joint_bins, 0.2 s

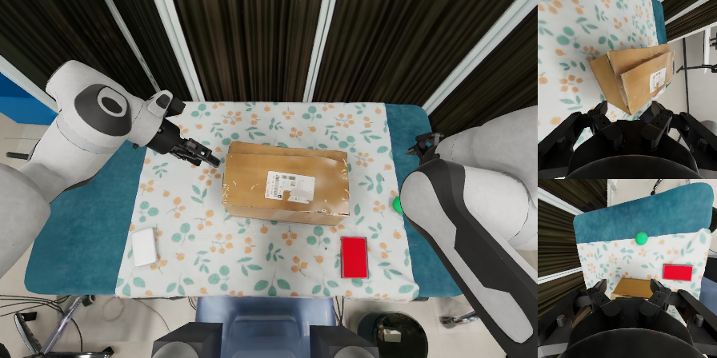R joints -4 -19 -6 -142 0 138 39, 485 -332 299, 26 -1 -96, -96 6 -26, 85. L joints 4 7 2 -119 -40 107 1, 518 161 252, -14 -63 -77, -32 -71 63, 85. Camera 240 -1 850, 37 0 -93, 2 -100 1

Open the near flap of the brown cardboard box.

128 128 128 128 128 128 128 255 128 134 128 130 118 132 120 255
